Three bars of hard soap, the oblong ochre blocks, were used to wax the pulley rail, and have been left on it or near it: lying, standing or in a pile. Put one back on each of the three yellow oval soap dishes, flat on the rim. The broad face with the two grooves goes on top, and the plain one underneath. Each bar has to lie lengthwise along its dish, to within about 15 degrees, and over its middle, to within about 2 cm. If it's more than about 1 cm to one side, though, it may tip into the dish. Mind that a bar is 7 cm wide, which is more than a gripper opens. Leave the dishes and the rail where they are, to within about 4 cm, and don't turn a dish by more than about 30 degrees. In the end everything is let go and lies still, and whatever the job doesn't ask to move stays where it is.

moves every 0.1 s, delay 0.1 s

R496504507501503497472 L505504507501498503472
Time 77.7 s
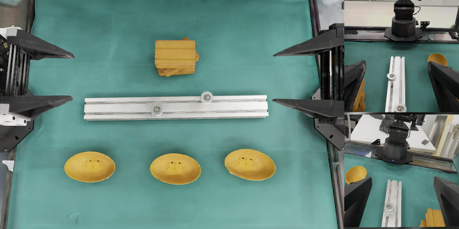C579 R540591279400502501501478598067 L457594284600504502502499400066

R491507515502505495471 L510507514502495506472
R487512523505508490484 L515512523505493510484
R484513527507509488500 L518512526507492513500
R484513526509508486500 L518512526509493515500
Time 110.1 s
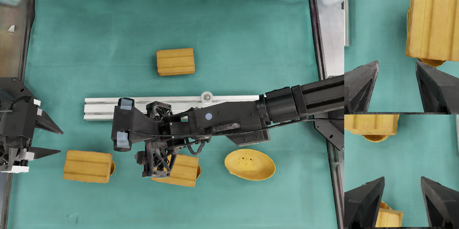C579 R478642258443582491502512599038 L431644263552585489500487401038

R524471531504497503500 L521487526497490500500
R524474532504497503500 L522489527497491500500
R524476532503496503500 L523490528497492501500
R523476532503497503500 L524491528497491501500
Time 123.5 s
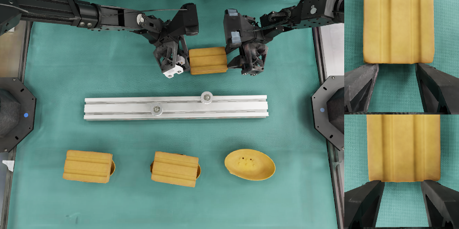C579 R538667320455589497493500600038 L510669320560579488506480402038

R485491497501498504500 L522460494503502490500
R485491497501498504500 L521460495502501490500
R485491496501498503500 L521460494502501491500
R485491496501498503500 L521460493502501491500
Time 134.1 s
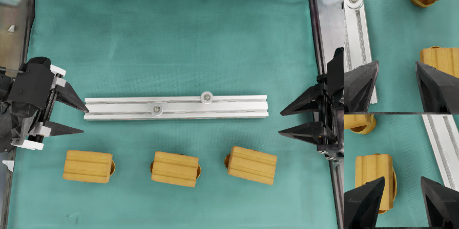C579 R553622266438578499526522594038 L451625271562576482485489402038

R487509503503501494500 L497507504500498502500
R488507502503500495500 L498506503500499502500
R489506502503501496500 L498506503500498502500
R489505501502501497500 L498506503
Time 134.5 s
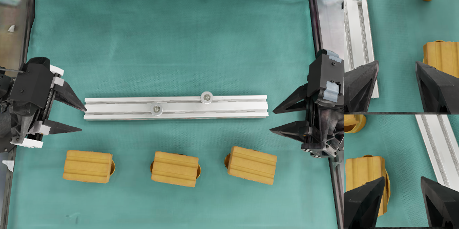C579 R550625268443582502529517594038 L450627272560578483486489402038

R489505501502501497500 L498506502500499502500
R489505502502501497500 L499505502500499502500
R491503501 L499504502
R493501500 L499502502
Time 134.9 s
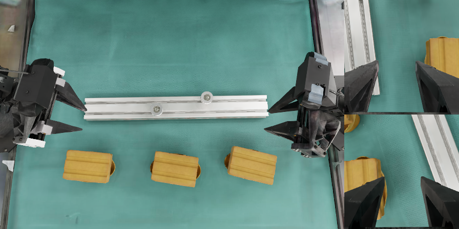C579 R549628269447584504531515594038 L449629272559579484487489401038

R494499499
R494499500
R494499499
R494499499
R494499499
R495500500
R495499500
R495499499
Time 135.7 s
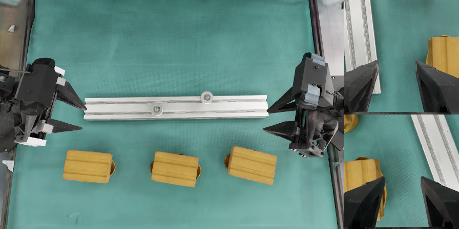C579 R548628269447585505531514594038 L449629273558580484488489401038

R495500500
R495499500
R495499500
R495500500
R495500500
R495499500
R495500500
R494499500
R495500500
R494499500
R495499500
R494499500
R494499500
R495499499
R494499500
R494499500
R495499499
R495499499
R495499500
R494499500
R495499499
R495499499
R495499499
R494499500
R494499500
R496499500
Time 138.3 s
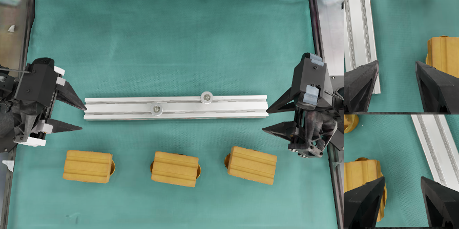C579 R548628269447585505531514594038 L449629273558580484488489401038

done
